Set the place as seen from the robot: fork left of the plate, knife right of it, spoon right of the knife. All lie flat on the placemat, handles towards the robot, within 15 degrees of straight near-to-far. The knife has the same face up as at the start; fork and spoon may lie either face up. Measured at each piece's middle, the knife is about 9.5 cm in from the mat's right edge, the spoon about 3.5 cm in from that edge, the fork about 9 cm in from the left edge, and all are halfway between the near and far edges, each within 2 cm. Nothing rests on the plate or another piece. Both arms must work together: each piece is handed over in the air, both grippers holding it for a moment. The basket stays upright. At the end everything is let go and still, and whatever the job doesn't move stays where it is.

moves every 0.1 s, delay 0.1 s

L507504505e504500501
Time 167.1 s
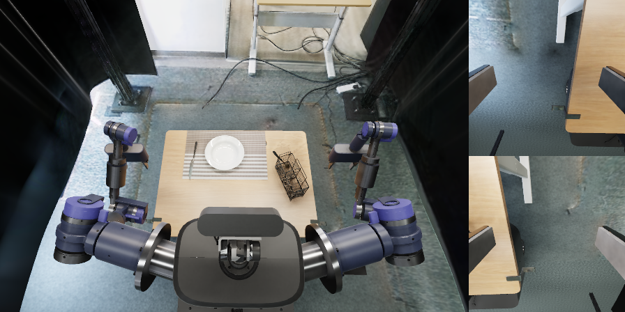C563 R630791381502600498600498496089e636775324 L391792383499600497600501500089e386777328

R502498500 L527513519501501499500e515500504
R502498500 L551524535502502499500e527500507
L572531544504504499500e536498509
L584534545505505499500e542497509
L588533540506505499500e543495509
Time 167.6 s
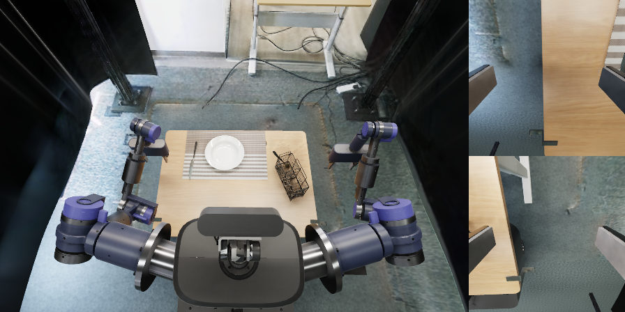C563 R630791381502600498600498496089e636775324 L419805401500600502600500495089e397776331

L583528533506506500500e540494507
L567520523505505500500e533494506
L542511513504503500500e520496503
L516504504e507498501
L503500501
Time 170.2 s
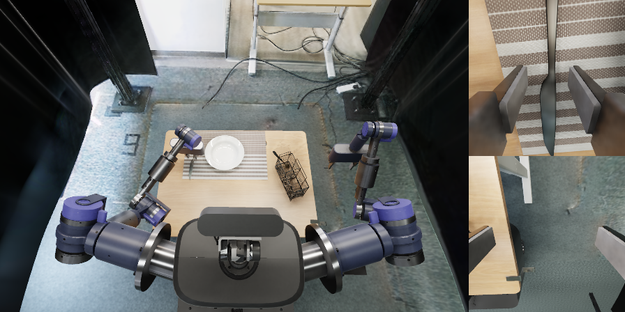C563 R630791381502600498600498496089e636775324 L449825413501599511599500487035e407774333

L500502500
L501503500
L500503500
L500502500
L501502500e495499503
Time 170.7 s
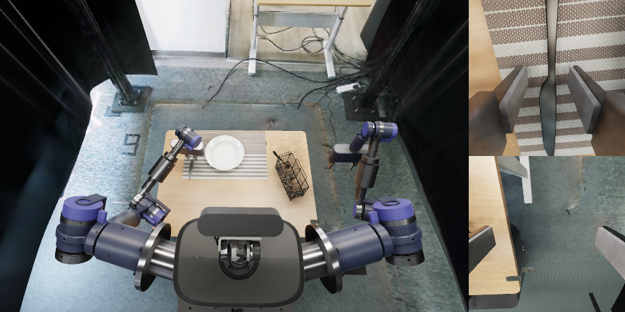C563 R630791381502600498600498496089e636775324 L449826413501599511599500487035e407774333

L500502500e495499503
L499502500
L500502500
L500502500
L500502500
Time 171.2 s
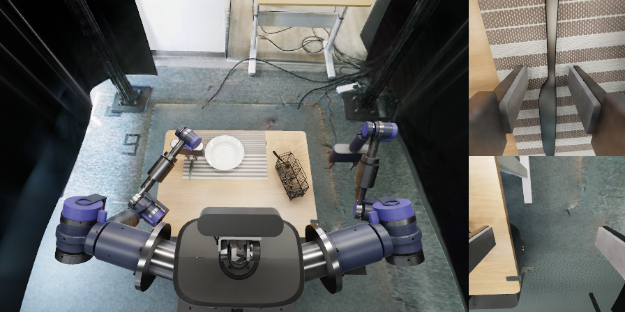C563 R630791381502600498600498496089e636775324 L450827413502599511599500487035e406774334

hold
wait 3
L500501500
L500502500
hold
L500501500
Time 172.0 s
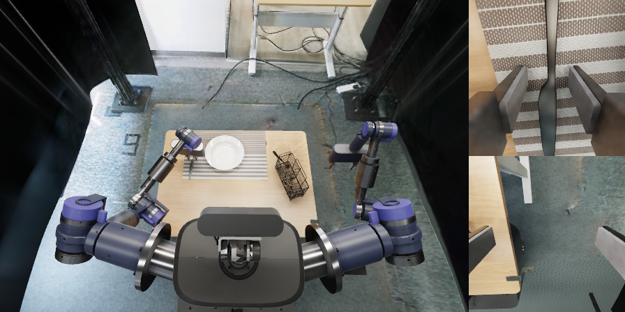C563 R630791381502600498600498496089e636775324 L450828413502599511599500487035e406774333

L501502500
L501503500
L500502500
L500500500
hold
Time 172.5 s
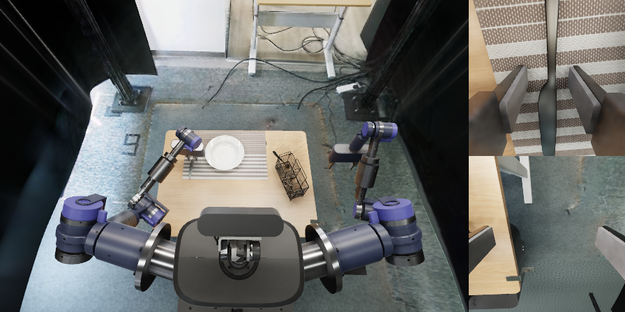C563 R630791381502600498600498496089e636775324 L450828413502599511599500487035e406774333

L500499500
L500499500
hold
L500500500500500500495
L500500500500500500495
L500499500500500500492
L500499500500500500492
L500500500500500500492
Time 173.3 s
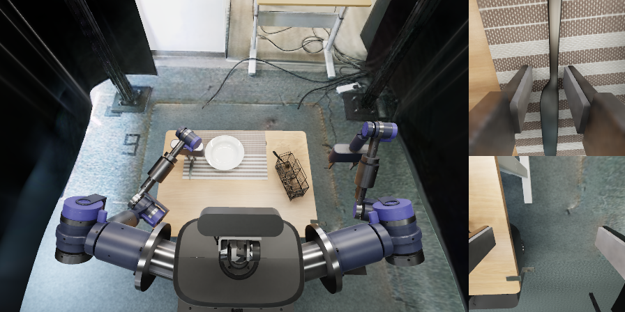C563 R630791381502600498600498496089e636775324 L449828413501599511599500487024e406774333

L500500500500500500492
L500500500500500500492
L500500500500500500492
L500500500500500500495
L500500500500500500495
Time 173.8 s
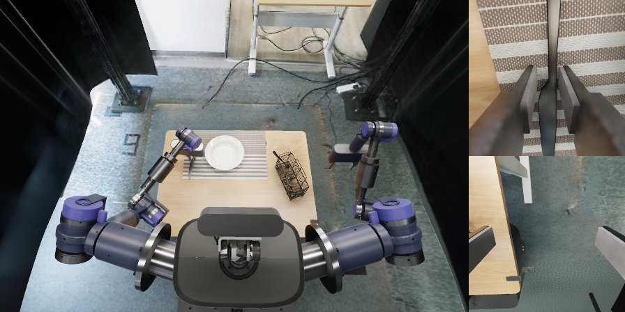C563 R630791381502600498600498496089e636775324 L449828413501599511599500487018e406774333

L500500500500500500506
hold
hold
hold
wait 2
R500500500500500500460 L500494500
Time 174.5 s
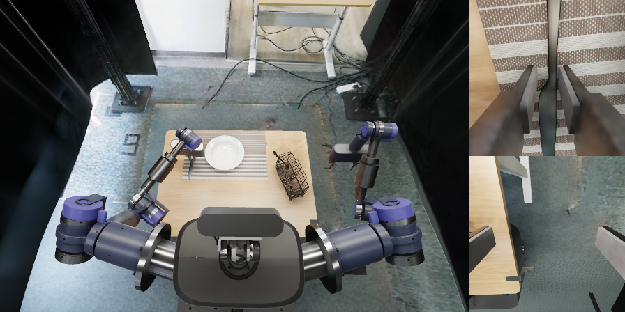C563 R630791381502600498600498496089e636775324 L449828413501599511599500487018e406774333

R500500500500500500460 L500488500
R500500500500500500468 L500486500
R500500500500500500485 L500488500
R500500500500500500495 L501489500
L502487500500501500500
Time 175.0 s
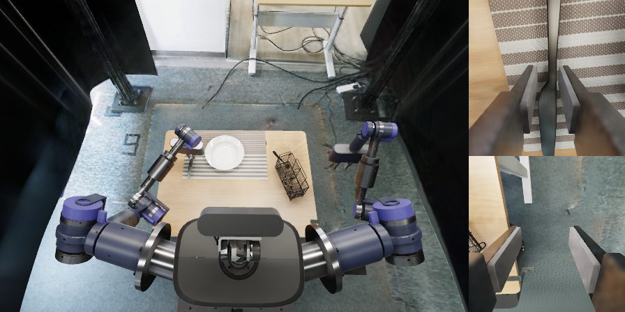C563 R630791381502600498600498496041e637775324 L449823413501599510599501487018e406774335

Re509498499 L502486500500502500500
Re510498499 L502486500
L502486500500502500500
L501486501
L501488501500502500500
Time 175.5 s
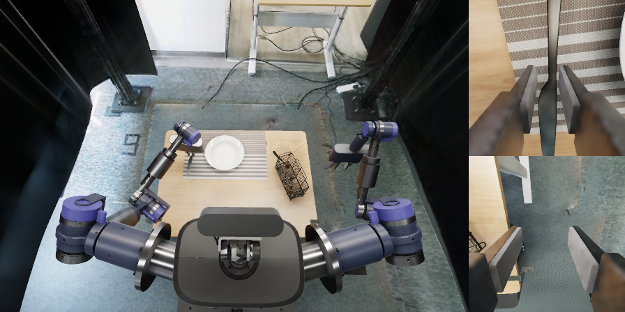C563 R630791381502600498600498496040e638774324 L449815413501599510599501485018e407772338

R492495501501496502500 L508488499500509500500
R485490503503491503500 L515487497500515500500
R484489505503490503500e506496506 L516487497500517500500
R484489504503490503500e507495507 L516488497500517500500
R485489504503490503500 L516489498500517500500
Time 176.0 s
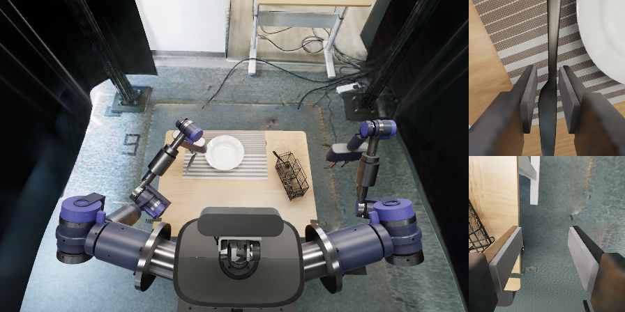C563 R623787382497600502599503510040e638773326 L457809411504600509591500459018e409769341

R485489504503491503500 L516489498501517500500
R485489504503491503500 L516489497501517500500
R484489504503490503500 L516489497500517500500
R484489504503490503500e506494508 L516488498500517500500
R485489504503491503500e509493508 L516488497500517500500
